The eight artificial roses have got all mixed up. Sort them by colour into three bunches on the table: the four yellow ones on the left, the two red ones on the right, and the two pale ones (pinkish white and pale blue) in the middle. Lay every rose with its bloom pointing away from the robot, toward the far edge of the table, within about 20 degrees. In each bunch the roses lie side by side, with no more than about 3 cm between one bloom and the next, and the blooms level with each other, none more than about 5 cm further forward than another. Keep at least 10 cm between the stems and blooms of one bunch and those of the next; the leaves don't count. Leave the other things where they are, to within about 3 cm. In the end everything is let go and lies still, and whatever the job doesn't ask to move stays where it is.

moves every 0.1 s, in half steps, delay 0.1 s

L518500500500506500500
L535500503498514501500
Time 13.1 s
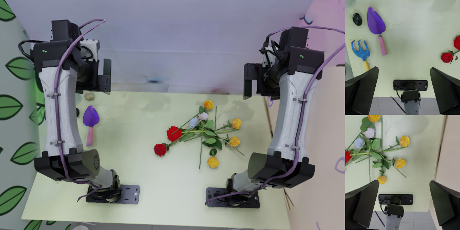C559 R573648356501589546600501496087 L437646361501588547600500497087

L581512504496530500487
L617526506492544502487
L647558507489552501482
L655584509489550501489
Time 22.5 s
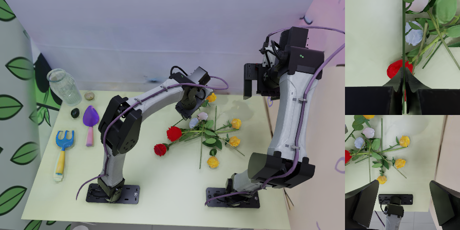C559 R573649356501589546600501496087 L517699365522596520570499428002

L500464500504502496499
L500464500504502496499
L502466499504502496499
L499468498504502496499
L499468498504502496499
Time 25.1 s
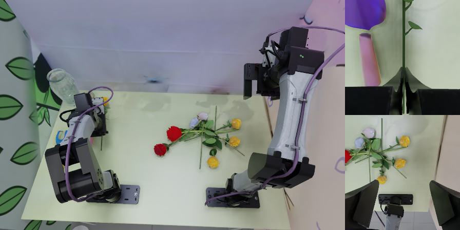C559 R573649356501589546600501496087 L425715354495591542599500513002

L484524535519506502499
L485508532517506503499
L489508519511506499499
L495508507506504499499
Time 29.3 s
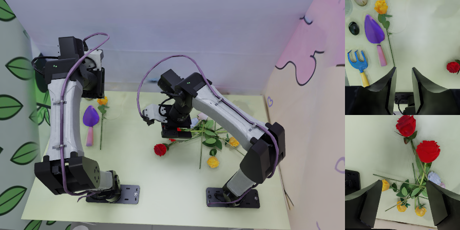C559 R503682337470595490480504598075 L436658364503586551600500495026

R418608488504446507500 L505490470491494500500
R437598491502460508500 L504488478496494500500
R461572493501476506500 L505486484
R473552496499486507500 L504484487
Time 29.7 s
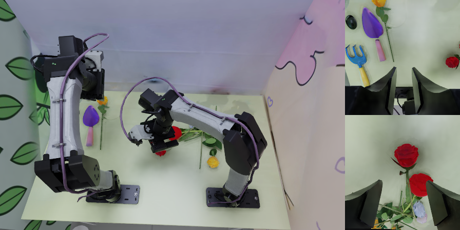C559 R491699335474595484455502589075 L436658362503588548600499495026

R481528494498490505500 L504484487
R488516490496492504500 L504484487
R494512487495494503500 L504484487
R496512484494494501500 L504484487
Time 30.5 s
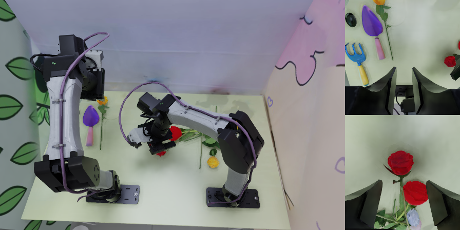C559 R489703337471595486452498588075 L436657361502588547600499497026

R502510481492496497500 L500494496
R502510481490496498500 L501494497
R502510481490496498500 L501494497
R500508482493496499500 L501494497
R500508482493496499500 L501494497
R500510482493496499500 L501494497
R502510481490496498500 L501494497
R502510481492496497500 L499494498
R502510481492496497500 L499494498
R502510481492496497500 L499494498
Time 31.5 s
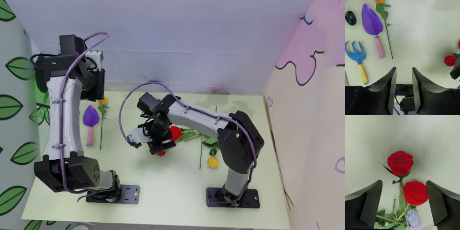C559 R489703337471595486452498588075 L436657361502589547600499498026

R502510481492496497500 L499494498
R502508481492496497500 L499494498
R502508481492496497500 L499496498
R500510482493496499500
R500510482493496499500
R500510482493496499500
R502510481492496497500
R499526480490494498492
R495542480492492497492
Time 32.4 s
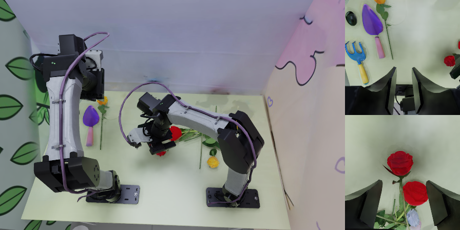C559 R488703337471595486452498588073 L436656361502588547600499498026

R494562479492492497495
R492574479492492497500
R492568484493494499500
R491556487495494503500
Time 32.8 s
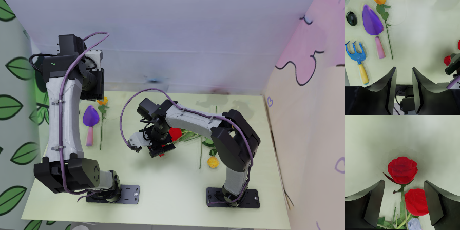C559 R489711336473595484451501587067 L436656360502588547600500498026

R492540488495494503500
R492528488495494503500
R493520486495494503500
R498516483494496501500
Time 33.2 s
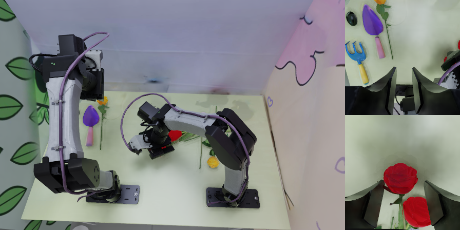C559 R488716336472595485451499587067 L436656360502588547600500498026

R502514481493496499500
R502512481493496499500
R502510481493496499500
R502512481492496497500
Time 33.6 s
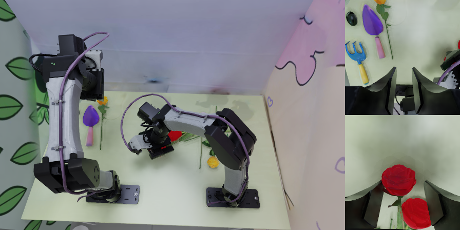C559 R487716337472595486451498587067 L436656360502588547600500498026

R503510479490496498500
R503510479490496498500
R503510479492496497500
R501510479492496497500
R502510481492496497500
R502510481490496498500
R502510481492496497500
R502510481492496497500
R502510481493496499500
R502510481493496499500
R502510481492496497500
R504510480492496497500
R504510480490496498500
R502510481492496497500
R502510481492496497500
R502510481492496497500
R502510481492496497500
R502510481492496497500
R501508484493496499500
R502506486494496501494
R504504489496498500494
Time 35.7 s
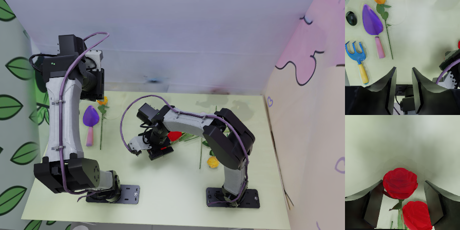C559 R487717336472595484450500586066 L436656360502588547600500498026

R504504491497498499488
R505502493497498499488
R504502494497500499488
R504502494497500499488
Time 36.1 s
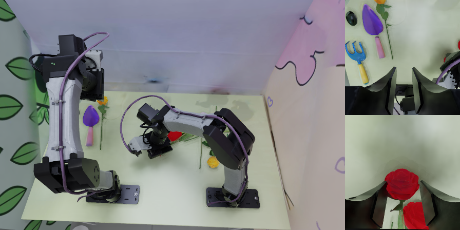C559 R487717335472594483449500586051 L436656360502588547600500498026

R504502494497500499488
R504502494497500499488
R505502493497500499488
R504502496497500499488
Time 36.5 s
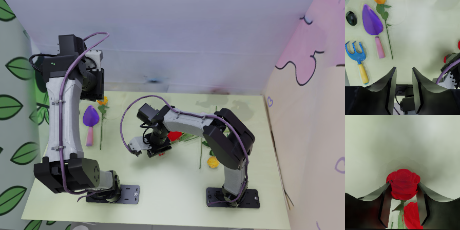C559 R486717335471594483449500586038 L436656360502588547600500498026

R504502496497500499494
R503500496499500498494
R503490496499500498494
R504478498499500498504
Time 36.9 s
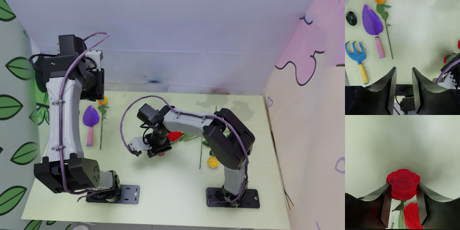C559 R487718335472594483449501586038 L436656360502588547600500498026

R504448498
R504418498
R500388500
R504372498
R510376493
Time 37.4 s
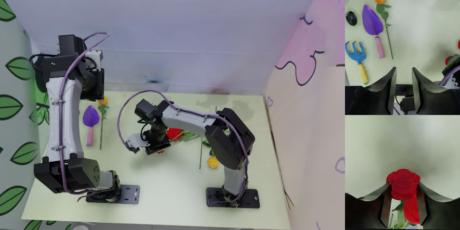C559 R485710336473594482449502586038 L436656360502588547600500498026

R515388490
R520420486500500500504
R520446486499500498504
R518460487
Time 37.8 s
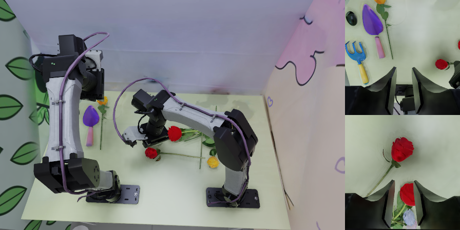C559 R485699336473594482449502586030 L436656360502588547600500498026

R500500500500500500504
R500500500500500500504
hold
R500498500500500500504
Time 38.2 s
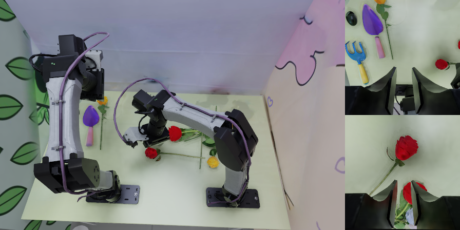C559 R486699335474595481449504586022 L436656360502588547600500498026

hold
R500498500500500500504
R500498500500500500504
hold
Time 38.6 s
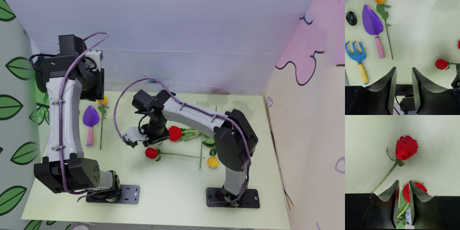C559 R486699335474595481449504586015 L436656360502588547600500498026

R500498500500500500504
R500498500500500500504
R500498500500500500504
R500498500500500500504
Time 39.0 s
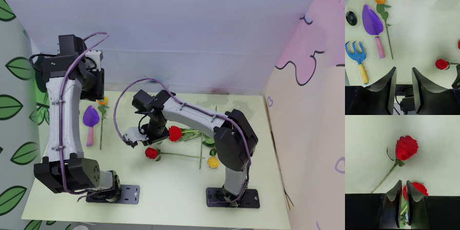C559 R486699335474595481449504586007 L436656360502588547600500498026

R500498500500500500504
R500498500500500500504
R500498500500500500504
hold
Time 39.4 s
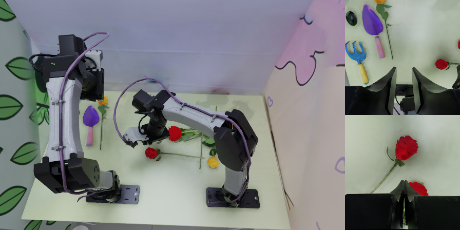C559 R486699335474595481449504586000 L436656360502588547600500498026

hold
R510498497504510503537
R519498493506520504537
R546498481514550506523
R565486478526574512500
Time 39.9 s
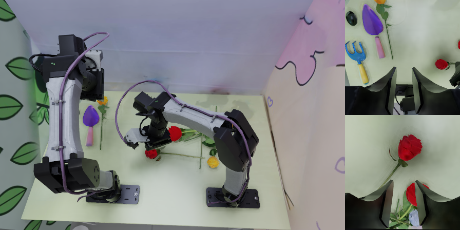C559 R489702333475595480453506588037 L436656360502588547600500498026

R572474484537590515500
R563472497544598516500
R550480511539592512500
R544490516535586507500
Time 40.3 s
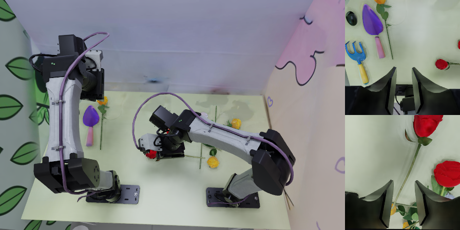C559 R502700324469595500487496599036 L436656360502588547600500498026

R531504522530568505500
R522514522525552505500
R511514526521534507500
R501510529520524508500
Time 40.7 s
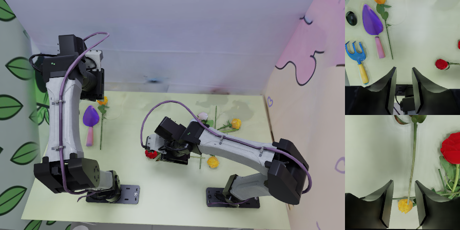C559 R507703323474595515513488598036 L436656360502588547600500498026

R495498530519516511500
R493492526518512509500
R495488525516510510500
R497488521515510508500
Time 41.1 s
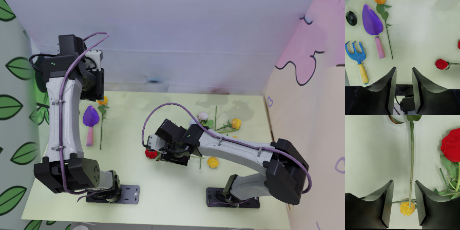C559 R507705324474595518518486597036 L436656360502588547600500498026

R497488521514508506500
R499488521514508506500
R499490521514508506500
R499488521514508506500
R499488521514508506500
R499490521514508506500
R499488521514508506500
R499490521514508506500
R499490521514508506500
R499490521514508506500
R499490521514508506500
R499488521514508506500
R498488519514508506500
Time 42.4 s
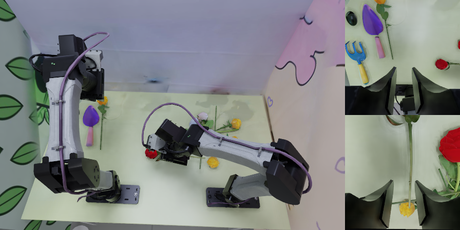C559 R507705324474594520519485597036 L436656360502588547600500498026

R498490514509506504500
R499494512506504504500
R500496509505504502500
R499496507505502502500
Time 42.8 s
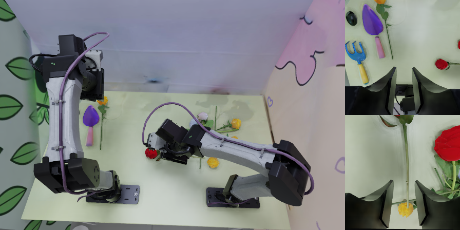C559 R507704326473593523521482596036 L436656360502588547600500498026

R499496507505502502500
R499496507505502502500
R499496507505502502500
R501496506505502502500
R501514511505498502500
R501534515504494503500
R502554521504492503500
R497564529504490504500
R492562529504492504500
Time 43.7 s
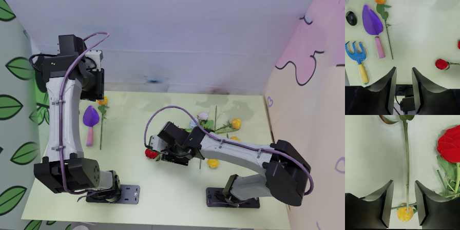C559 R509710326473593524520481596036 L436656360502588547600500498026

R488554524503494505500
R483536520503494505500
R483524515501496506500
R486516512501496506500
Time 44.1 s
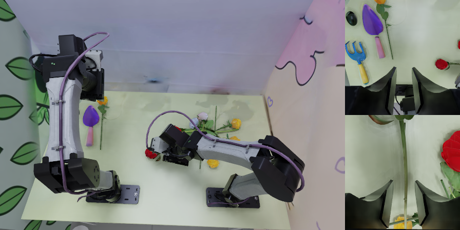C559 R509718329473593525518480596036 L436656360502588547600500498026

R492512506
R496510504
R496510502
R498508501
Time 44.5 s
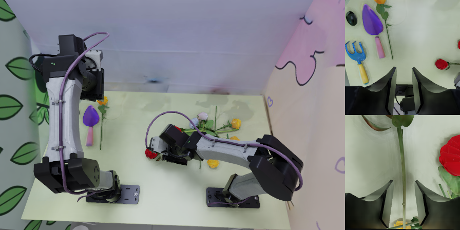C559 R508718330471592526518479596036 L436656360502588547600500498026

R498510501
R500510500
R500510500
R500510500
R500510500
R498508501
R500508500
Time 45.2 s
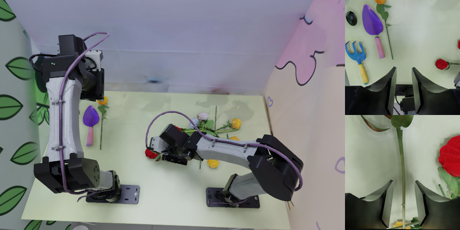C559 R508718330471592526518479596036 L436656360502588547600500498026

R500508500
R498508501
R500508500
R499508498
R500506500
R500506500
R500506500
R500506500
R499506498
R499506498
R499504498
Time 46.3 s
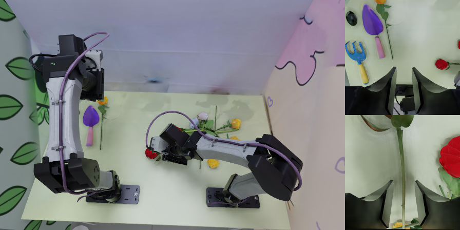C559 R508719330471592525518479596036 L436656360502588547600500498026

hold
hold
R500504500499498498464
R500504500499498498464
R500504500500500500482
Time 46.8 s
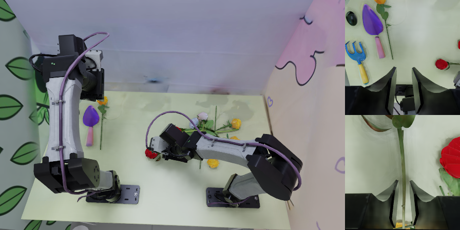C559 R508719330471592525517480596011 L436656360502588547600500498026

hold
hold
hold
R499488498
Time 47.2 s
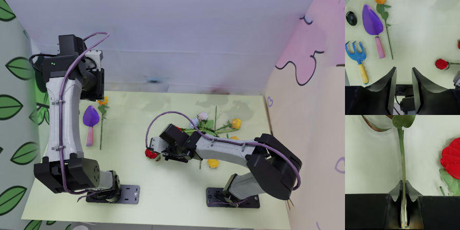C559 R508719330471592525517480596004 L436656360502588547600500498026

R499476494
R498444487
R497412481
R494378479
R495364476
R508384471
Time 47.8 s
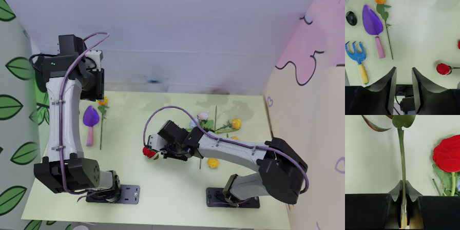C559 R505708329468592525516479597004 L436656360502588547600500498026

R518408469496504493497
R527444473495504491497
R525466483497506490498
R521476489499506494497
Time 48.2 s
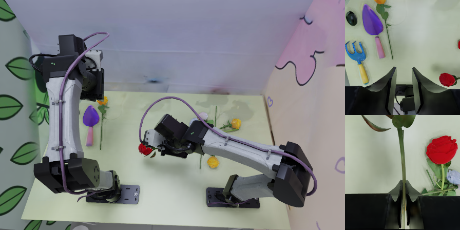C559 R505697326469592523515481597004 L436656360502588547600500498026

R513474494
R508472498
R504472500505504502497
R504472500505504502497
